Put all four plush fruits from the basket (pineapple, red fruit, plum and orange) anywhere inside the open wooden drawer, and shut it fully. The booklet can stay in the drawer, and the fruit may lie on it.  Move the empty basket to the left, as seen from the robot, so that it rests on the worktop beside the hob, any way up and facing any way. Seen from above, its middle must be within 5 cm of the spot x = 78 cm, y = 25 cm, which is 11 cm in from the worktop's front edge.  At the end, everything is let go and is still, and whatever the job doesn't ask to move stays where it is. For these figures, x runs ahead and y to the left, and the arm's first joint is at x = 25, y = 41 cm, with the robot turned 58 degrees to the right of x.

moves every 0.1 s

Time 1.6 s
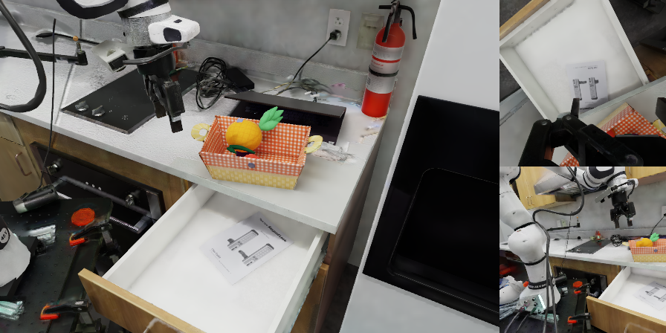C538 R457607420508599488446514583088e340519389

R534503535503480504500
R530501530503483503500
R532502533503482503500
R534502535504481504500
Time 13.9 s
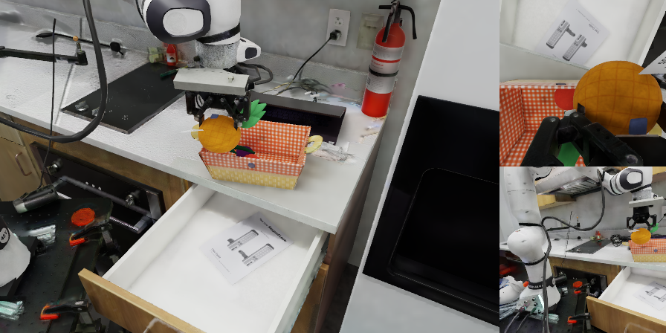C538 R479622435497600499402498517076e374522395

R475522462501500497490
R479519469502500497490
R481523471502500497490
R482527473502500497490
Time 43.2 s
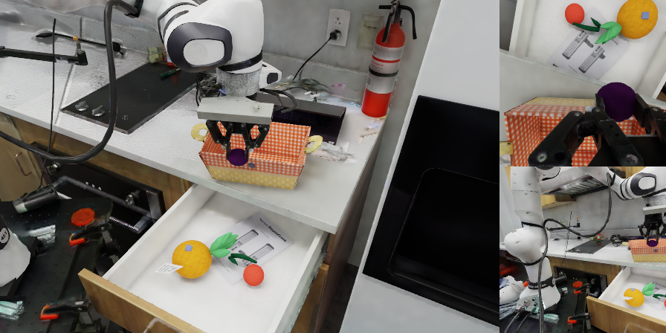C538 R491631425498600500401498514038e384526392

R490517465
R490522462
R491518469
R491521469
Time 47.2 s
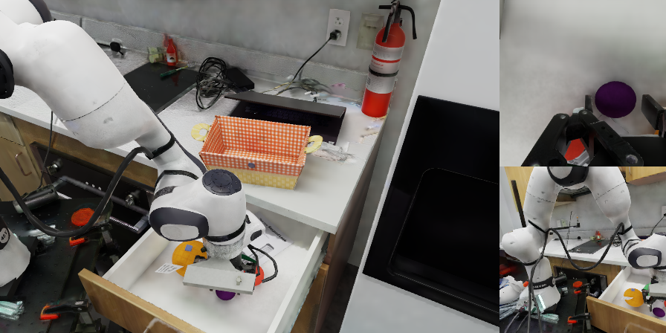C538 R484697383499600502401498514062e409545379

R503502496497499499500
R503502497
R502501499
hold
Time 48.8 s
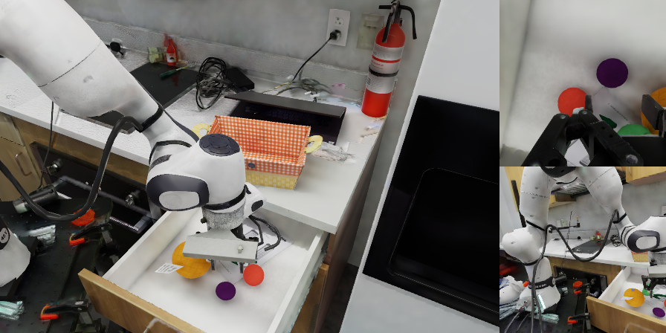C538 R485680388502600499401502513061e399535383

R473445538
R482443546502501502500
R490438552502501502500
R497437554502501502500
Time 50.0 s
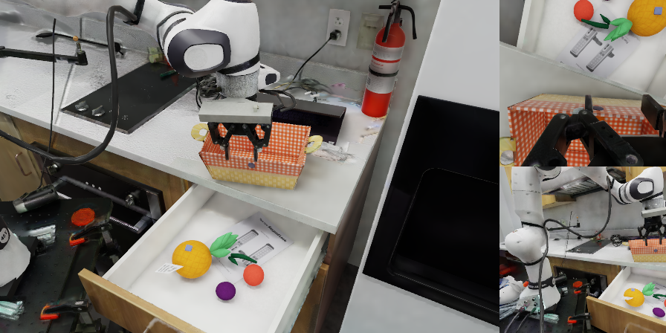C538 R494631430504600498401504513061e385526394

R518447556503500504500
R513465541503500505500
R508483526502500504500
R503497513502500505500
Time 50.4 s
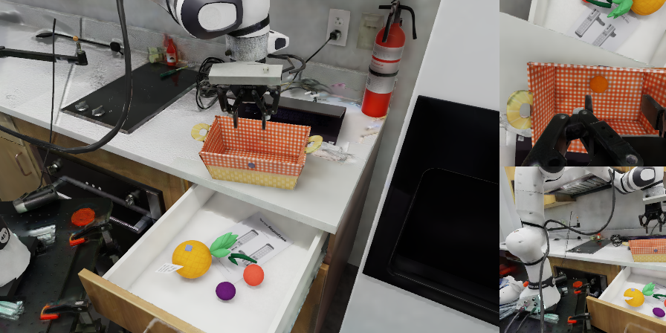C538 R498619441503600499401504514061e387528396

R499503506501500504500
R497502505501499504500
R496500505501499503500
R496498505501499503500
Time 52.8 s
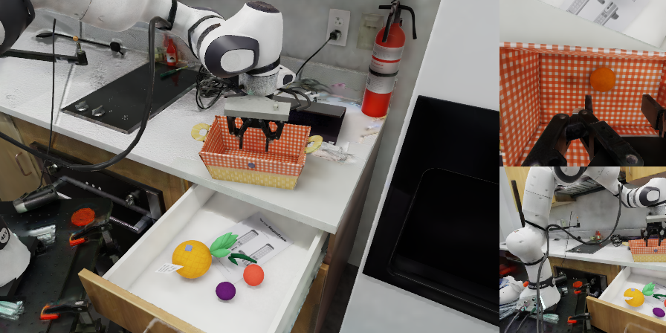C538 R501642450497600503401496512061e401537399

R506545499496501496500
R504549498496501497500
R504551497496501497500
R504537497496501496460
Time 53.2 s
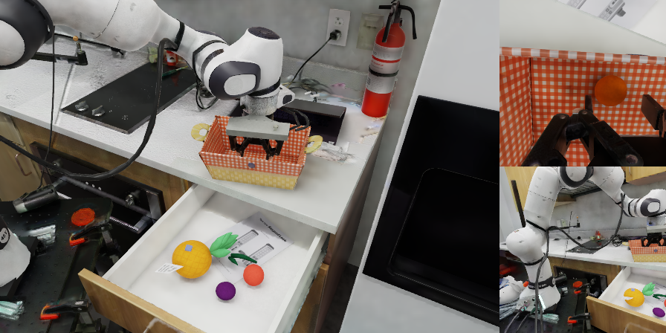C538 R501654450496600503401496512061e405541399

R504522497496501496460
R503508497496501496460
R503501496496501496460
R503499496496501496461
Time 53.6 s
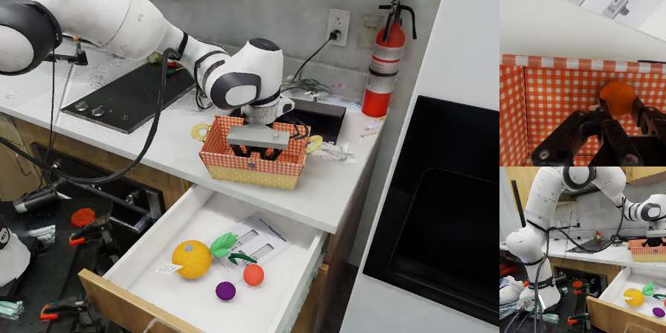C538 R501660450496600503401496512031e407543400

R503499496496501496469
R502499497497501496469
R500498497498501497468
R498498497
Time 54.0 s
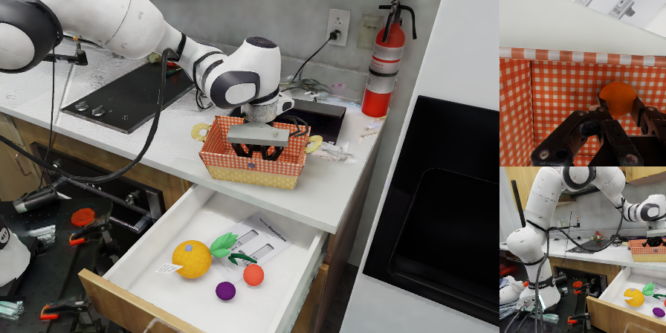C538 R503660450500600501401500513031e407543401

R497499496
R497499497
R498499498
R499476500
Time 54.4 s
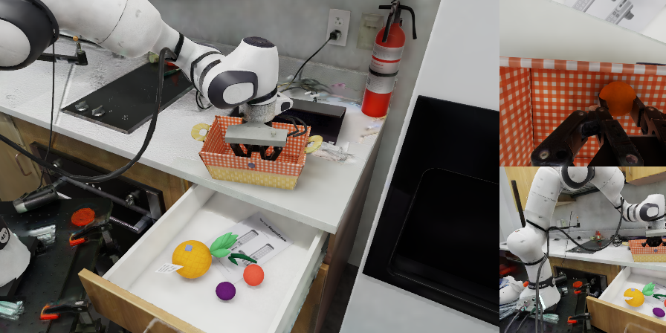C538 R502659449500600500401500514031e405541400

R499452501
R497432497
R494419495
R488418487501500503490
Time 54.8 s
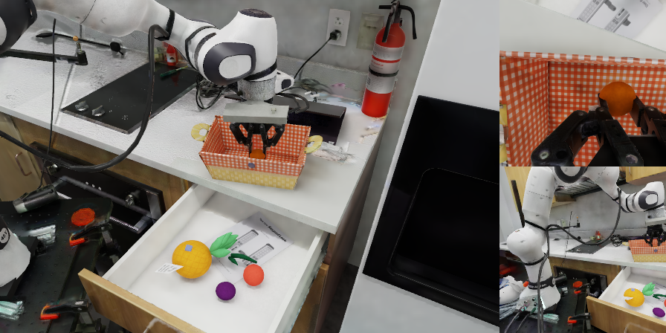C538 R503645447503600498401503514031e400537400

R484423480502499504490
R485449484503498504490
R489473491504498505490
R491493500504498505490
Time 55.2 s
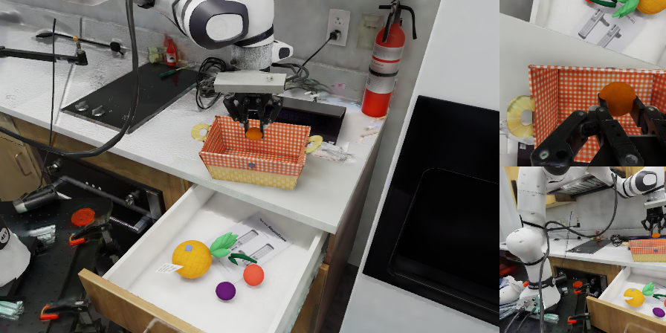C538 R501625441504600496401505516031e391530397

R493504506504497505490
R494506508504497505490
R496504508504497504490
R498502507504498504490
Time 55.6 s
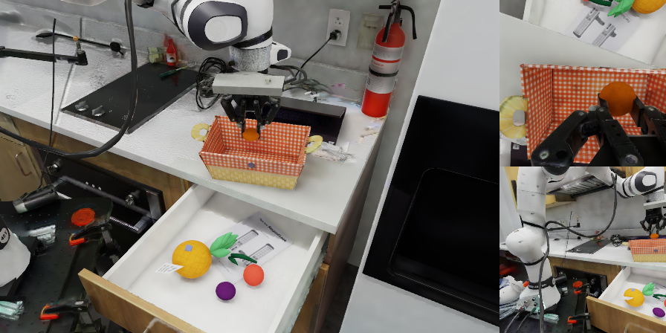C538 R498626441501600498401502514031e391530397

R501501504503499502490
R503501503
R504500502
R504499502
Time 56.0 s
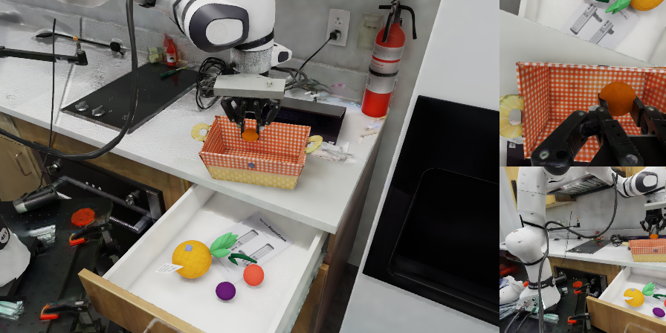C538 R498626442500600500401500513031e391530396

R503499502
R502499501
hold
hold
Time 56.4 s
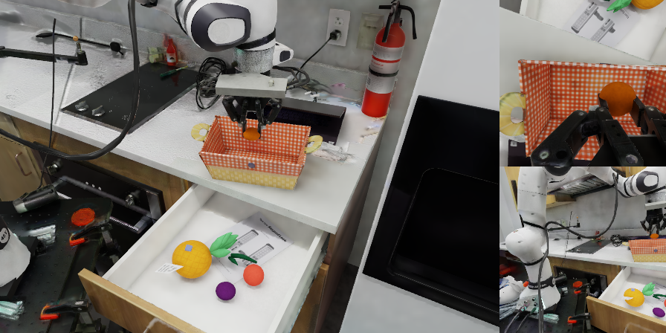C538 R499626442500600501401500513031e392530396

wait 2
R493502486499504500490
R487503472499509500490
R481505459499513500490
R481503463499512500490
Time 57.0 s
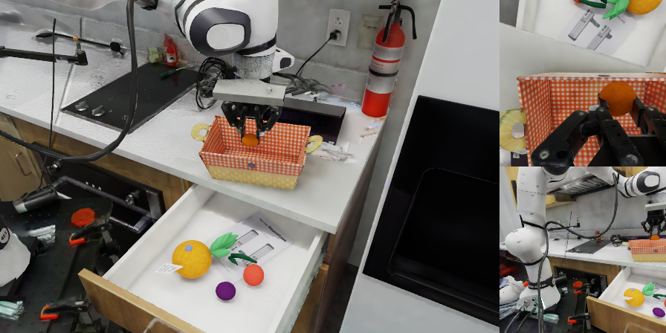C538 R498627437498600500402498519031e391530395

R478504462499511498490
R477507462500511497490
R474511458500511497490
R477509465500509497490
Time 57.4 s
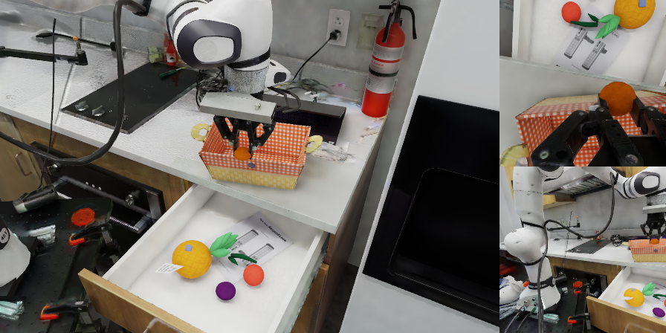C538 R494630426497600501404497528031e387527393

R478513464499508497490
R478516465499506496490
R476521462499505496490
R480516469500504497490
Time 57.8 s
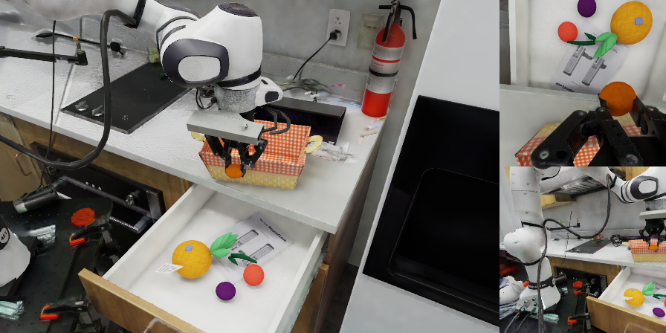C538 R489636417497600500406497533031e383525391

R479518468500504497490
R480519467500503497490
R478523463500503496490
R481517470500502497490
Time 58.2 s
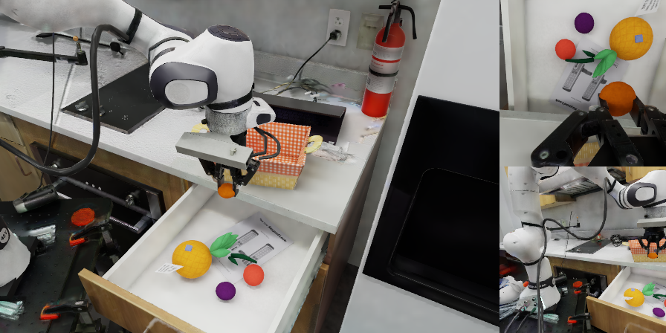C538 R485642408497600500407497536031e381525389

R480518469500503497490
R480519468500503497490
R479522465500503496490
R481517471500502496490
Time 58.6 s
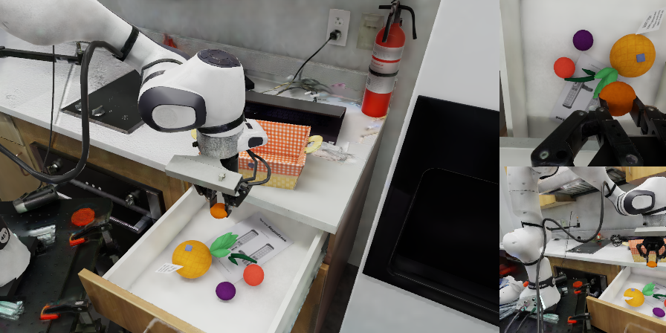C538 R482649399497600500408497539031e381524388

R481518470500502497490
R480519469500503497490
R479522465500503497490
R482517472500502496490
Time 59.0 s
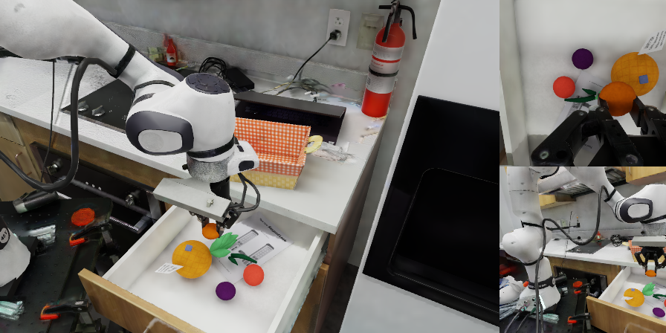C538 R477656391497600500409497541031e381524386

R482520471500502497490
R482522471500503497490
R481527468500503497490
R485522475500502497490
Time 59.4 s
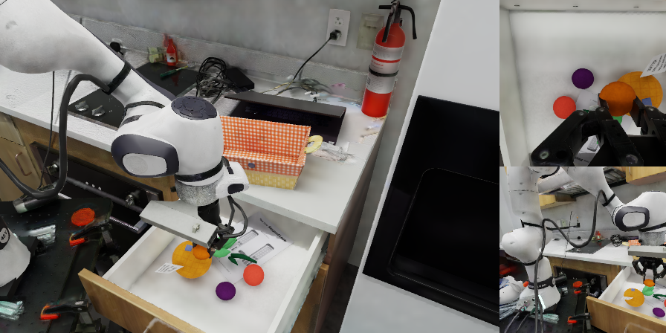C538 R474661384497600500410498544031e381524384

R487528477500502497490
R489533479500502497490
R488539477500502497490
R490532481
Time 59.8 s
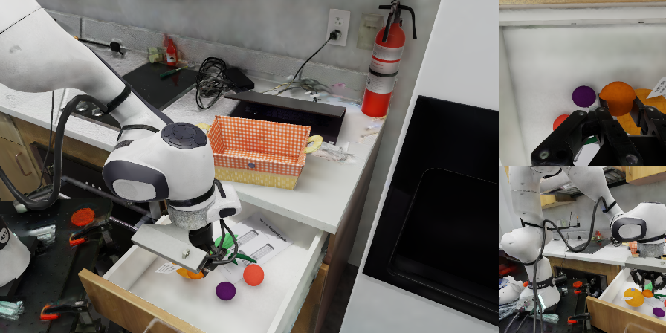C538 R470671376498600501411498546031e385527382

R492536484
R494539487
R494543489
R494536490
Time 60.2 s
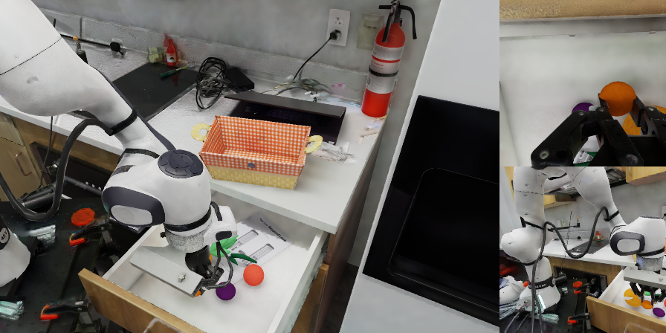C538 R468682374498600502412498548031e392530379

R496534492
R498529493
R500525493498498498490
R501522493498498498490
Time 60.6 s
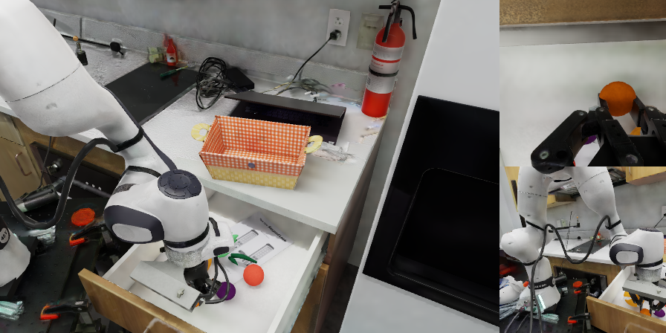C538 R467691373498600502412497548031e398535378

R502519493498498498490
R502516494498498498490
R502513494498498498490
R501511494498498498490
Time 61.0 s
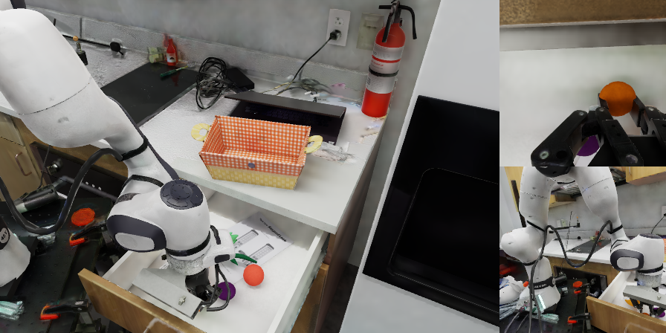C538 R467695373498600502412497548031e401538377

R501510494498498498490
R501507494497498497490
R501507494497498497525
R501506495498498498525
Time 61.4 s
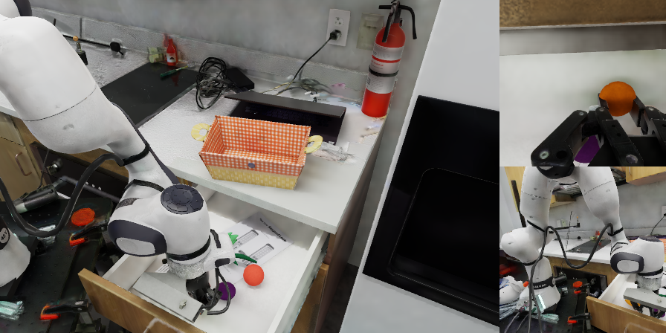C538 R467698372498600502412497548035e403539376

R501504496498499498525
R501503496498499498516
R501501496498499498507
R501500496498499498500
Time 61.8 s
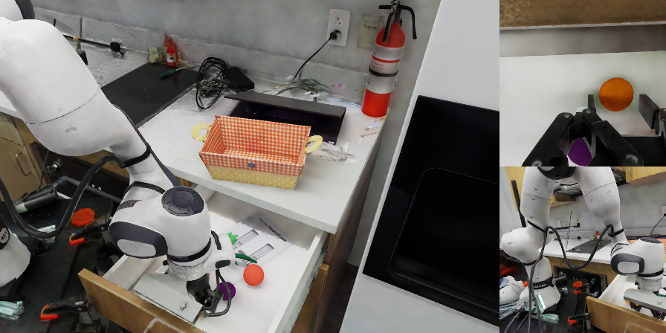C538 R467698372498600502412497548055e404540376

R501500496498499498500
R500500496498499498500
R500500497498499498500
R498500499
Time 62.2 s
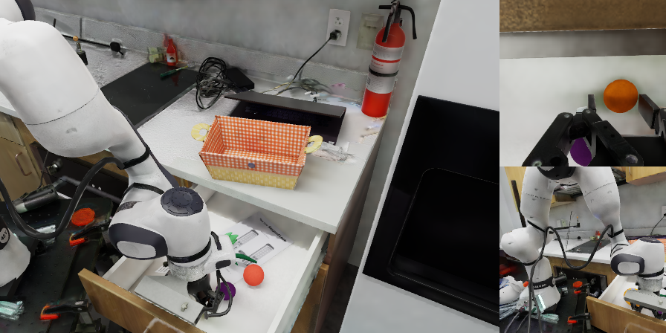C538 R468698371499600501411499546055e404540376

R497500501
R497500502
R498499501
hold
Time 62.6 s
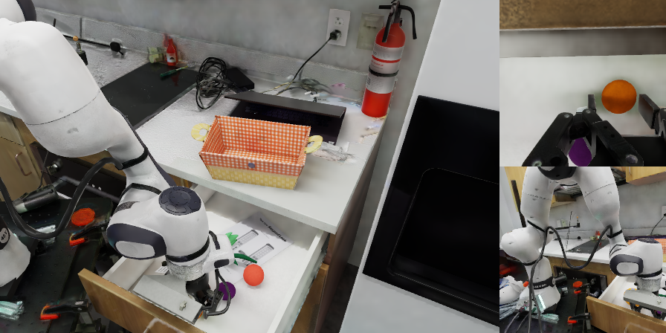C538 R468699372500600500411500546055e404540377

hold
R499498499
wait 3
R499474499
R499450498
R495428495
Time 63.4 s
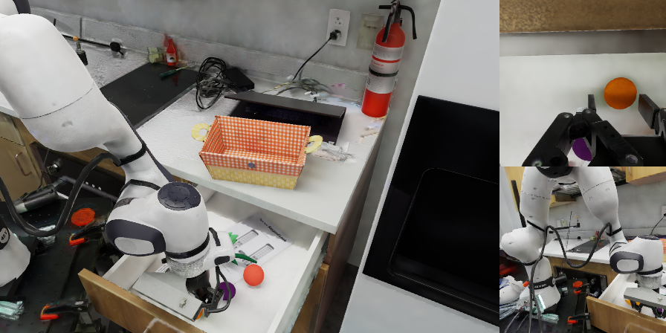C538 R469694371501600500412501547055e400537377

R491414492
R482414482
R474420473502501501500
R469442467506506500478
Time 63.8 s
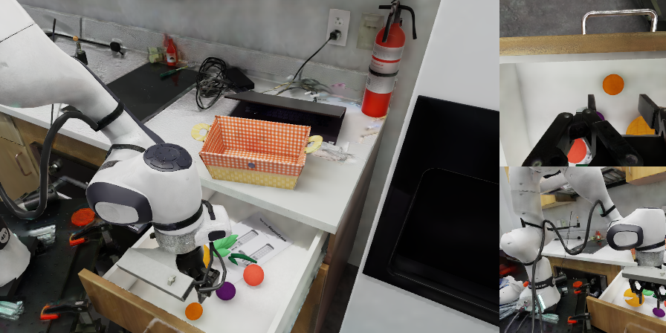C538 R467671364501600498413502549053e383526379

R467462465508510499478
R469478465510512499481
R470491465510513499472
R473497464510513499481
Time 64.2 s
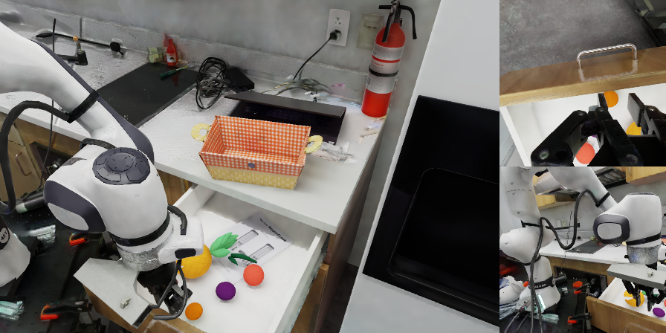C538 R459663353503600503419501559032e373522379

R475499464510512498482
R481499474509509499492
R483506476509508498486
R485514477508508498486
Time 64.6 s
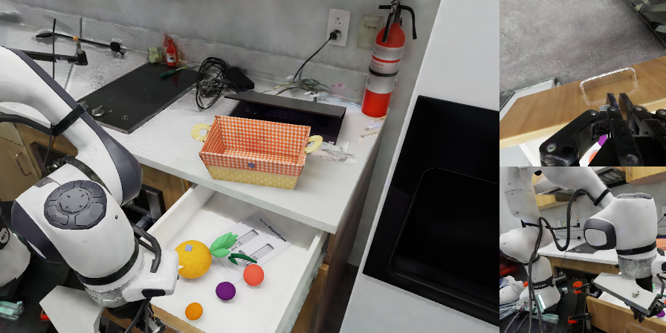C538 R452664341506599509428497569006e372522376

R485521476508508498489
R489533479507506498500
R495544483505503498500
R499552487503500499500
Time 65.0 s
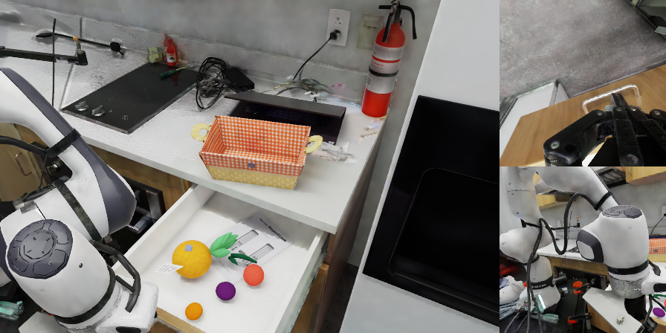C538 R446672335507599514433495574000e375524372

R502545492
R506546496
R511547499
R514551501502499498500
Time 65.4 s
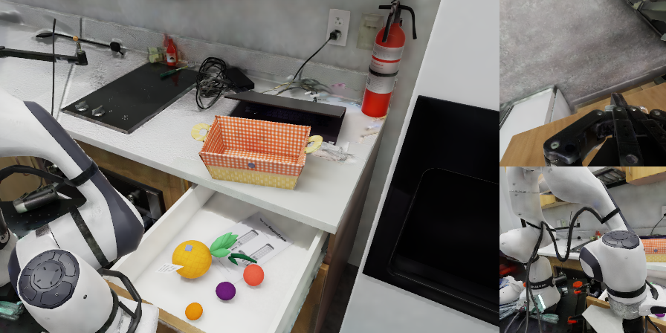C538 R445684334506599513433494574000e384528368

R513542501502499498500
R519530513502499498500
R526517525502500498500
R526508525502500497500
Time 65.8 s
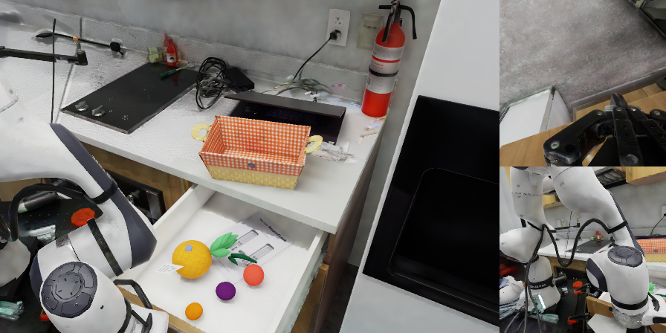C538 R447692338506599514432494573000e390533365

R528504532504500497500
R529504537505501497500
R528504538506501497500
R533505546507501496500
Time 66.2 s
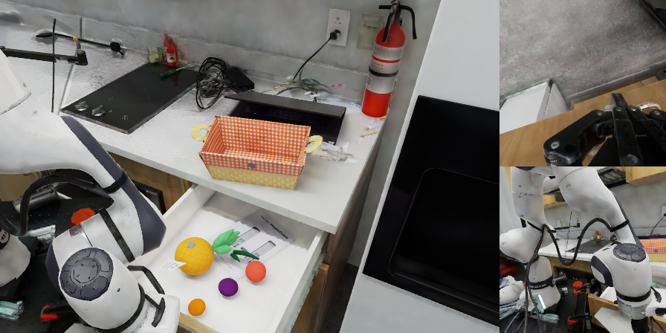C538 R452692345508598516432494573000e392533366

R536505553508501496500
R538505557509501496500
R533505547508501496500
R533505547508501496500
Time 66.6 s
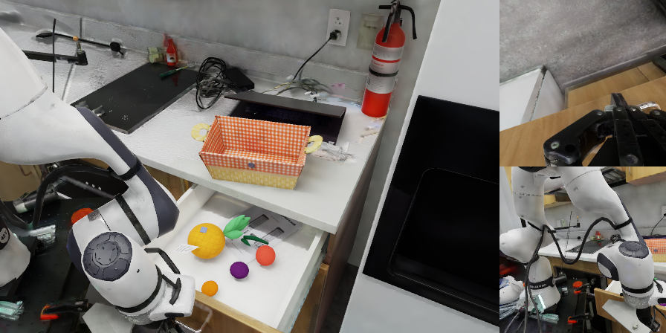C538 R458692358510597521431492572000e394534368

R533505547508502496500
R534505549508502496500
R531505542508501496500
R532505545508501496500
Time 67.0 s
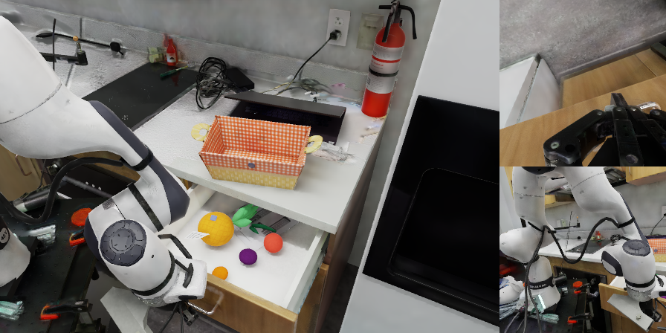C538 R464692368513596524431491572000e396535369

R533505547509501496500
R535505551509501496500
R532504544508501496500
R533504547509501496500
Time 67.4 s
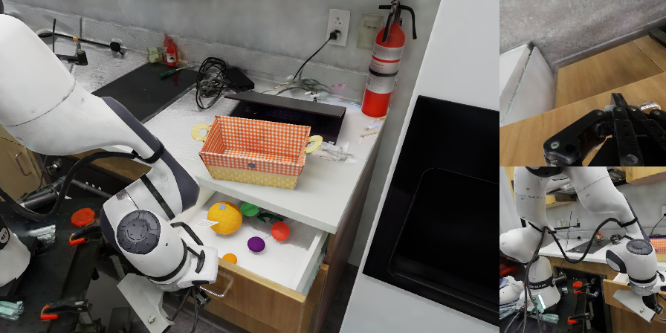C538 R469693379515595529431489572000e398537369

R534503549509501496500
R536503553510501496500
R532503546509501496500
R534503548509502496500
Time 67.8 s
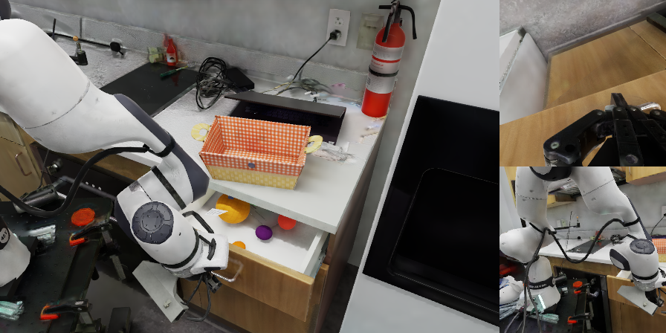C538 R475693389517593533431487571000e401540369

R535503550509502496500
R536503554510502495500
R533502547509501496500
R534502550509501496500
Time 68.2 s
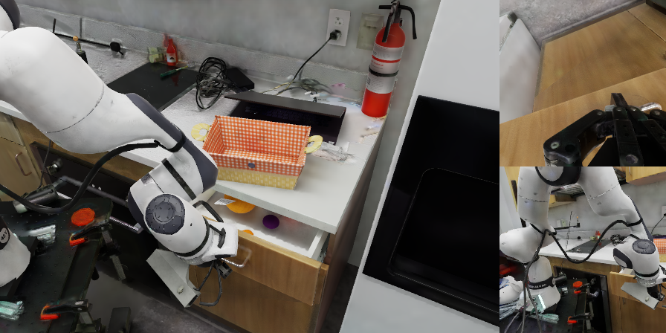C538 R480693400520591537430486570000e405543369

R535501551509501496500
R536501553508502496500
R533501548507502497500
R532500546507502498500
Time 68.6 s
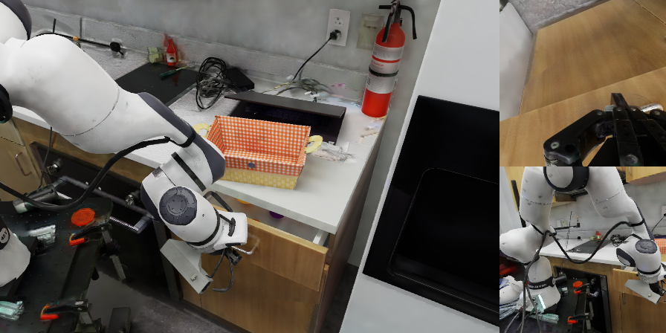C538 R486694410521589541430485569000e409547370

R529499542506502498500
R527499538505502499500
R525499533504502499500
R523499529504502499500
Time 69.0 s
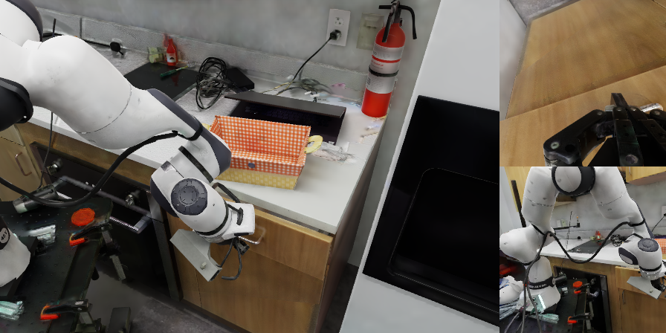C538 R490694418522588542430484569000e411549373

R521499525504502499500
R519499522504502499500
R518499520503501499500
R518499520503501499500
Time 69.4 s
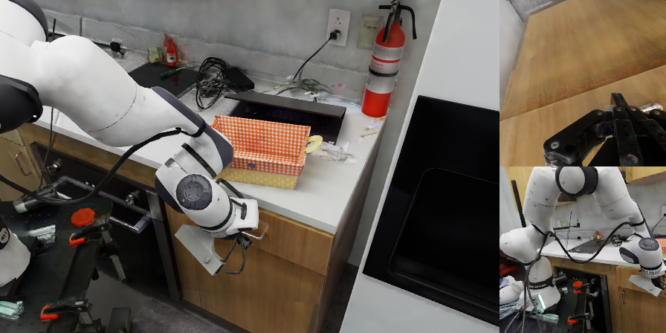C538 R492694421522588542430484570000e413550374

R518499520503501499500
R517499518503501499500
R516499516503501499500
R514499513503501499500
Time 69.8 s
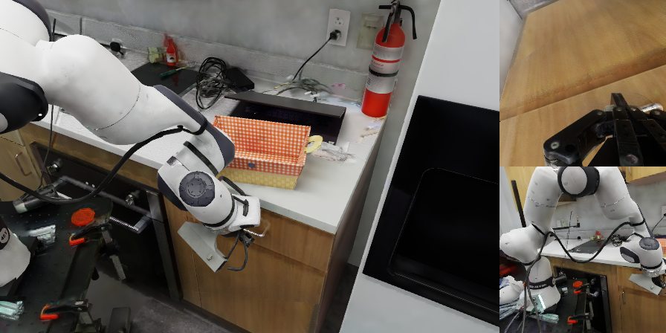C538 R493694423522588542430484570000e413550376

R513499511503501499500
R513499510
R513499510
R512499510
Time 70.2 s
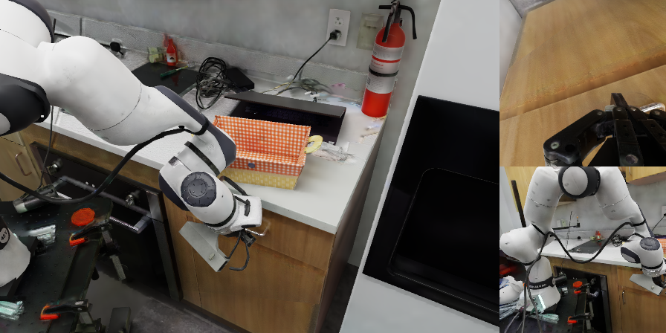C538 R494694424523587543430484570000e414551376

R509498509
R506498508
R502498505
R502497505
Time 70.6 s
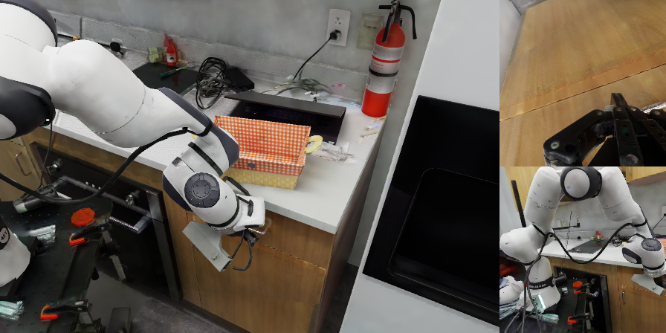C538 R496695425523587544431483570000e415552376

R501496505
R501496505
R501496505
R501496505
R501496505
R501496505
R501496505
R501496505
R494494491501503502500
R487492478500506504500
R481491467500508505500
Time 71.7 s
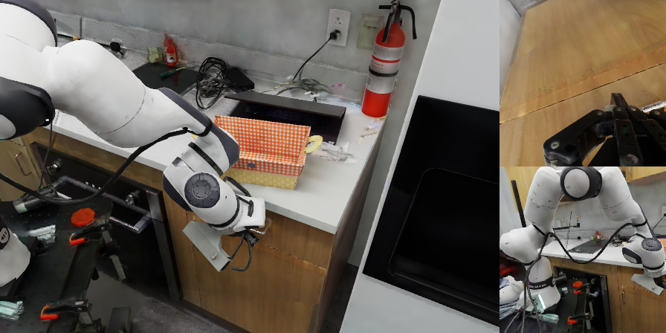C538 R496694424524587543433482572000e414552376

R476478463499512508514
R470467461498516511507
R468452468497519514511
R468441476496520515500
